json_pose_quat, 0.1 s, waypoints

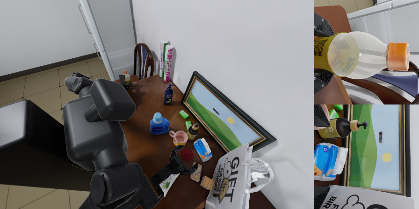R 373 -232 190, 95 12 -28, 12 -99 -1, 108. L 269 661 71, 41 81 -42, 89 -45 0, 61. Camera 89 -313 949, 29 53 -80, 88 -47 0
{"right": {"position": [0.373, -0.232, 0.190], "rotation": [0.041, -0.798, -0.044, -0.599], "gripper": 0.108}, "left": {"position": [0.269, 0.661, 0.071], "rotation": [0.283, -0.718, -0.442, -0.457], "gripper": 0.061}}

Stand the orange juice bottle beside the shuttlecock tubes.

{"left": {"position": [0.270, 0.661, 0.086], "rotation": [0.281, -0.716, -0.442, -0.461], "gripper": 0.020}}
